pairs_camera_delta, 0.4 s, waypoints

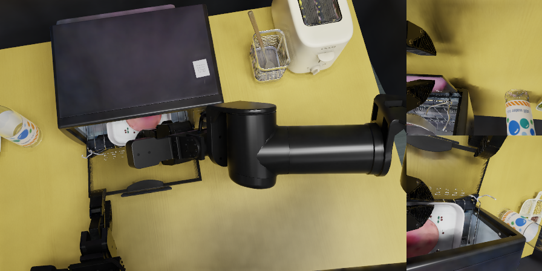R -135 16 882, -62 1 78, -14 -99 -9, 4. L -230 146 911, -13 -64 76, -9 -75 -65, 37. Camera 977, 0 -24 -97

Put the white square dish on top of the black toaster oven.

R: position x=+5 y=+26 z=-10 rotation rx=+0.3 ry=-0.1 rz=+0.2 grip=-4 | L: position x=+0 y=+0 z=+0 rotation rx=+0.0 ry=+0.0 rz=+0.0 grip=-1
